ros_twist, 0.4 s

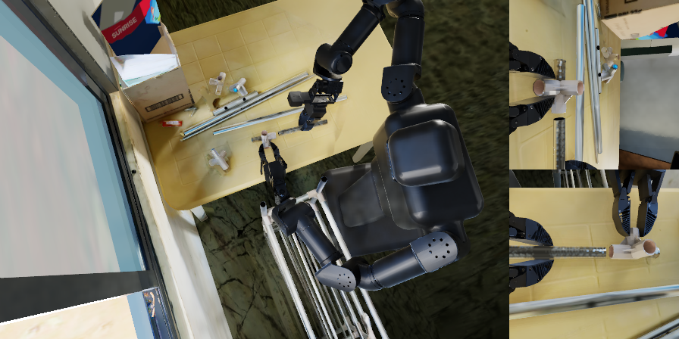R 247 -306 33, 30 22 -93, 6 -98 -21, 21. L 404 -249 22, 5 -95 -31, -100 -6 3, 27. Camera 525 188 1382, -4 -25 -97, -98 17 0

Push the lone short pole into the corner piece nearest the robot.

right_twist: {linear: {x: 0.008, y: 0.008, z: -0.003}, angular: {x: 0.00, y: -0.01, z: -0.02}}
right_gripper: {position: 0.000}
left_twist: {linear: {x: 0.002, y: 0.001, z: 0.000}, angular: {x: 0.00, y: 0.00, z: 0.00}}
left_gripper: {position: 0.000}
